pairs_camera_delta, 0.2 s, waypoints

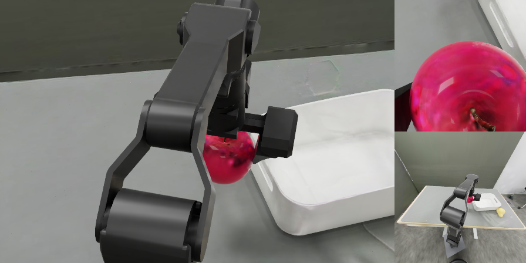R 36 28 852, 5 54 84, 97 16 -16, 75. Camera 752, 0 -74 -67

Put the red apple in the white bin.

position x=+50 y=-28 z=+15 rotation rx=+1.8 ry=+5.3 rz=+4.4 grip=-40
